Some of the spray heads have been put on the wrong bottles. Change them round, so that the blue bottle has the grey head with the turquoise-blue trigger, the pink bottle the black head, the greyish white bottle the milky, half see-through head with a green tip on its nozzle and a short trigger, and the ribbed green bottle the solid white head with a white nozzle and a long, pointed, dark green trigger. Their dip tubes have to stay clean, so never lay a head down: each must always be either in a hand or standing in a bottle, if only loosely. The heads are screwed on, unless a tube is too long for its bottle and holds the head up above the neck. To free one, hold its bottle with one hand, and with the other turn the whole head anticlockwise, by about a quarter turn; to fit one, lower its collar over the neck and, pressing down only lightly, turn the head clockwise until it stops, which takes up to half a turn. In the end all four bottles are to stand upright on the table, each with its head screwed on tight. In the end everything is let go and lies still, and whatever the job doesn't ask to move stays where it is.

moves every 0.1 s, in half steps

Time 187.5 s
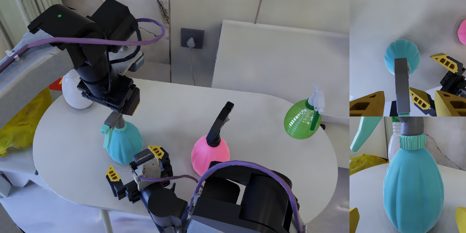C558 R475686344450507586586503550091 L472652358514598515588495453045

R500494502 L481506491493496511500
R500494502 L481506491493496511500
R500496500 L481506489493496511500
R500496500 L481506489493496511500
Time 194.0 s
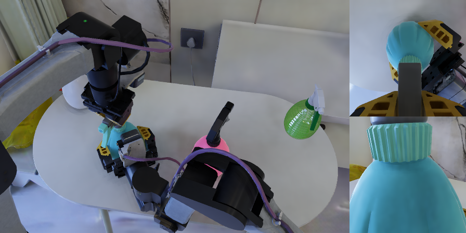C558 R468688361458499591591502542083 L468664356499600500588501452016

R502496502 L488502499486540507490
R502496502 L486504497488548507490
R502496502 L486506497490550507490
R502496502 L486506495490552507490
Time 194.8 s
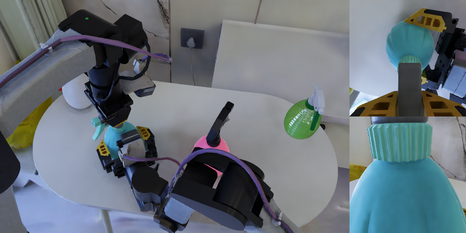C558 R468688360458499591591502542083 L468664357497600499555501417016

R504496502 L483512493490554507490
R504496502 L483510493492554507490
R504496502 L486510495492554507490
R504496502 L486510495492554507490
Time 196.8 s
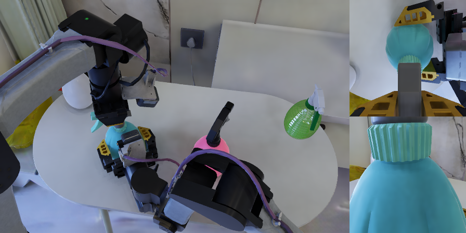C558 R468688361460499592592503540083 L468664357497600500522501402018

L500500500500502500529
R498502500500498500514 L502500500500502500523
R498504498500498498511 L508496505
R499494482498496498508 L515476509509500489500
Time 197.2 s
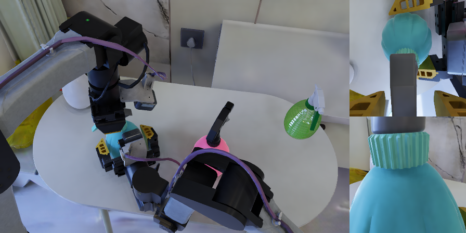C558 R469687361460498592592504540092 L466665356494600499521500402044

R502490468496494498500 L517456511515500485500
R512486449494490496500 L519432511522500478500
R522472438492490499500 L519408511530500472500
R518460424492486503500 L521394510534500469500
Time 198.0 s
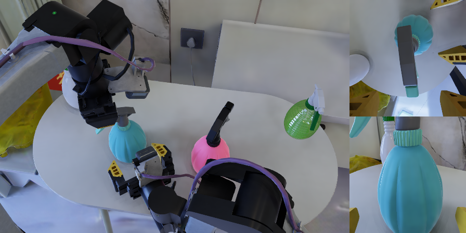C558 R477687346453506588588504547092 L464651355503599512522511403059

R539418431499490516500 L465450491519484481512
R555374428504490526500 L461450489521482480518
R565352427506492534500 L459452485521482480512
R577342428509492539500 L459456483521482480519
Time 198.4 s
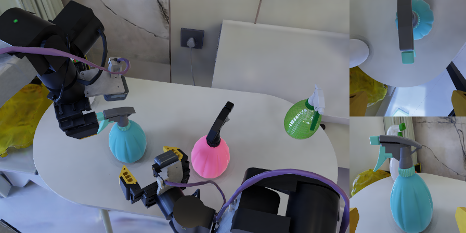C558 R486669335448498586585514551092 L455647350505598517529515406082

R585342432511494541500 L461458485521482480513
R590352437513492539500 L463460485521484482508
R590358439515490537500 L465462485521484482500
R582378446516490533500 L469464486521486482500
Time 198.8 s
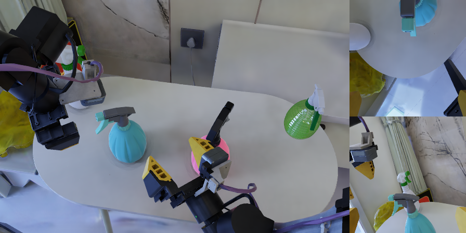C558 R502641327450476583576533555092 L447644345506597522537518409092

R570398449516490525500 L471466488521488484500
R543444461513490509500 L486468495517492485500
R522472470510492497500 L496472502515494487500
R499506480505492486500 L507476510513498487500
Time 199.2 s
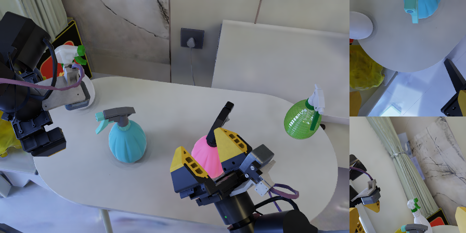C558 R512626323455461581569543559092 L442643342507596525541521411092

R489520485503492482500 L511478513513498487500
R485526485503492480500 L513478513513500487500
R485524485501492482500 L513476513515500487500
R483524485501492482500 L513476513515500489500
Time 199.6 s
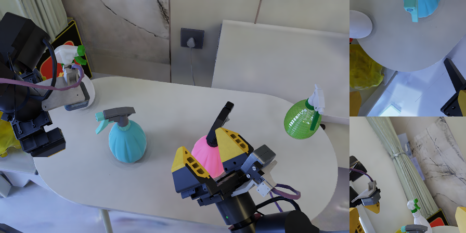C558 R512626323456461581569543559092 L441643342506597525542520411092

R483522485501492482500 L513476515515500489500
R483522485501492482500 L515476515515500487500
R485522485501492482500 L515476515515500487500
R483522485501492482500 L515476515515500487500
R483522485501492482500 L515474515515500487500
R483522485501492482500 L515474515515500487500
R485522485501492482500 L513476515513500489500
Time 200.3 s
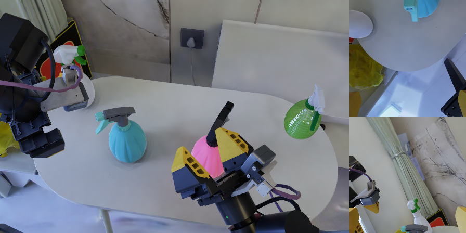C558 R512626322455461581569543559092 L441642342507596526542521411092

R485522485501492482500 L513480515511500489500
R485522489501492482500 L513480515511500489500
R485520489503494484500 L513480515511500489500
R485520489503494484500 L513480515511500489500
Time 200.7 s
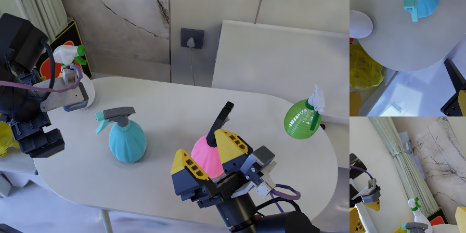C558 R512627322454462580569542559092 L441642342507596526542521412092

R487520491501494484500 L513480515511500489500
R487518491501494486500 L513480515511500491500
R487518491501494486500 L513482515511500491500
R487518491501494486500 L513484513509500491500
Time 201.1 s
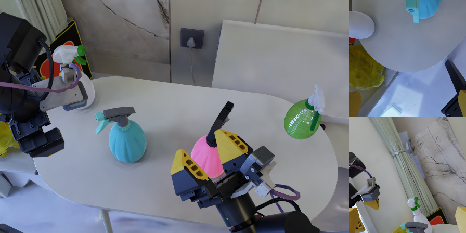C558 R511627322454462580569541559092 L441642342507596527542522412092

R487518491501494486500 L513484513507500491500
R487518491501494486500 L511486511508500493500
R487518491501494486500 L511486511508500493500
R487518491501494486500 L511486511508500493500
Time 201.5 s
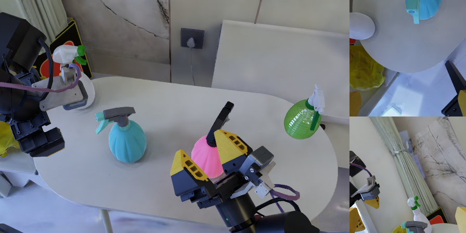C558 R511627322453463580569540560092 L441642342508596528542522412092

R489516491501494488500 L511486511508500493500
R491510493501496492500 L511486511508500493500
R496506496 L511486511508500493500
R498502498 L509488509506500494500
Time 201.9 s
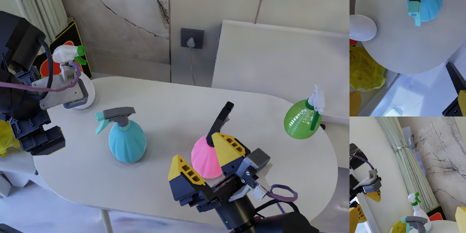C558 R510629321450464579570538561092 L442641343509595529542523412092

L506492506504500496500
L504496504
L502498502
hold
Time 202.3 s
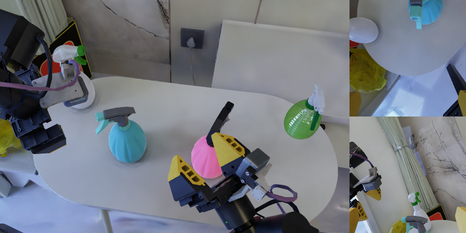C558 R510629321450464579570537561092 L442640344510595530542523412092

hold
hold
hold
hold
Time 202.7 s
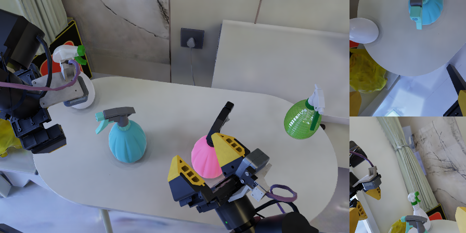C558 R510629321450465579570537561092 L443640344510595530542523412092

hold
hold
hold
hold
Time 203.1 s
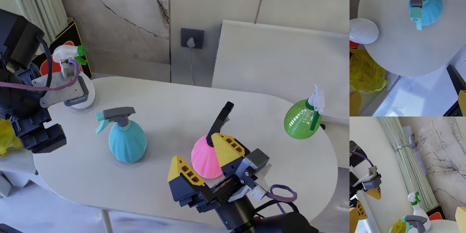C558 R510629321450465579570537561092 L443640344510595530542523412092

hold
hold
hold
hold
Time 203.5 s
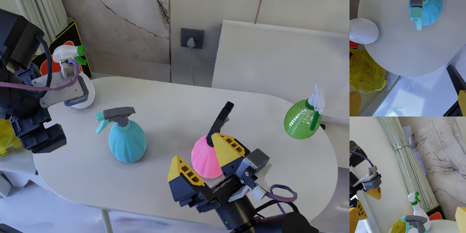C558 R510629321450464579570537561092 L443640344510595530542523412092

done
